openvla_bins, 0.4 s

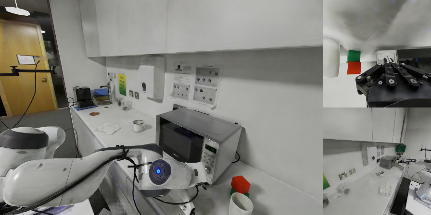R 190 337 619, 58 43 69, -63 -29 72, 0. Camera 571, 3 -95 -31

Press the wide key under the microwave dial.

131 134 130 130 129 125 0
